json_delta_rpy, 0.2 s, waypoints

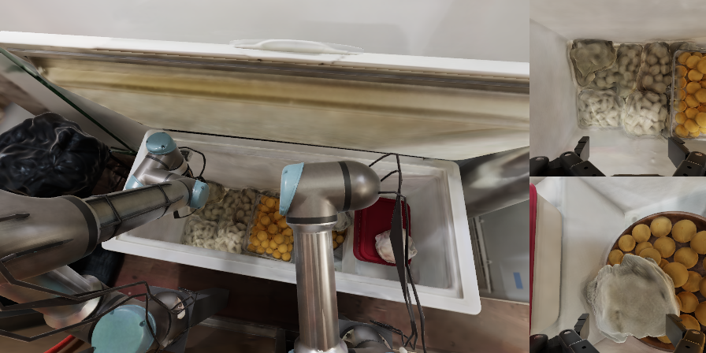R 496 -205 300, -12 -54 -83, 3 83 -55, 84. L 433 346 571, -14 0 -99, -2 -100 0, 87. Camera 182 -47 1456, 36 12 -92, 15 -99 -7

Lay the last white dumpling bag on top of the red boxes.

{"right": {"position": {"x": -1.7, "y": -1.9, "z": -6.9}, "rotation": {"roll": 0.1, "pitch": 0.0, "yaw": 0.0}}, "left": {"rotation": {"roll": -0.1, "pitch": 0.0, "yaw": 0.0}}}
